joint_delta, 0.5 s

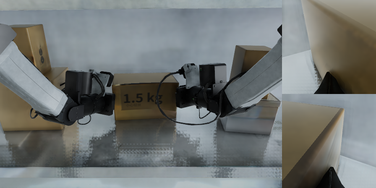R joints 20 108 57 37 -6 -2, 501 -112 87, 87 42 -25, 43 -90 1, 0. L joints -21 107 52 38 2 0, 480 119 68, 88 -37 -29, -38 -92 2, 0. Camera -160 4 369, 92 2 -40, 1 -100 -1

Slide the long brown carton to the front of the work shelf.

R543452430519467504500 L461444440520543502500
